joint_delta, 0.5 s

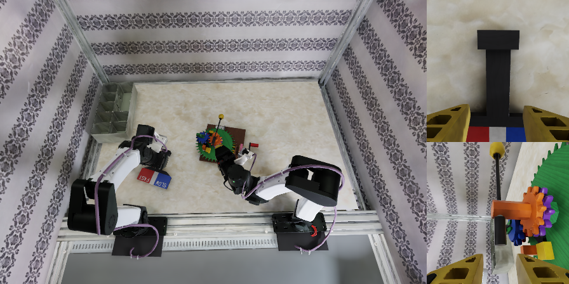R joints 67 96 26 60 43 90, 259 -1 144, 91 39 -12, -7 -15 -99, 25. L joints -7 74 40 -37 4 10, 257 254 60, 31 -11 -95, -34 -94 -1, 41. Camera -177 22 957, 50 0 -87, -2 -100 -1

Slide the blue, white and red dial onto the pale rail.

R500500500500500500499 L495546484564501490501
